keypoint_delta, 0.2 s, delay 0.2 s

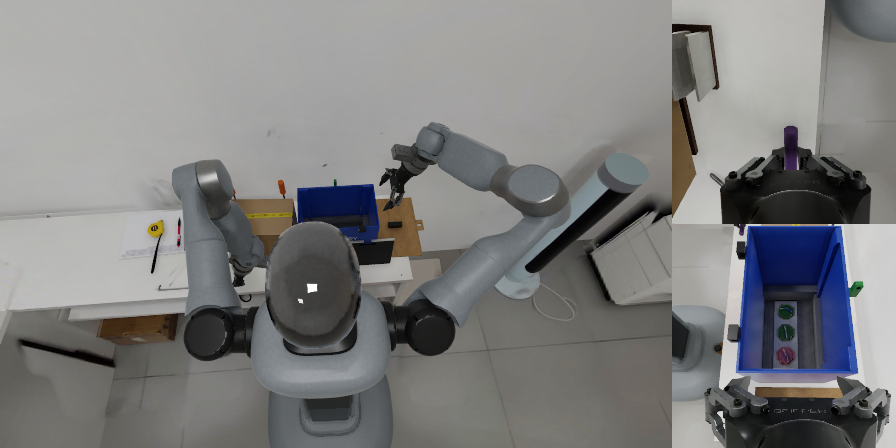R 153 1021 684, -41 91 -2, -7 0 100, 101. L -387 1309 481, -36 93 -4, 7 -1 -100, 16. Camera 1323, 0 87 50, 100 0 0

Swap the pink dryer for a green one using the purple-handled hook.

R500500500500500496500500505 L501477500499500517501500485
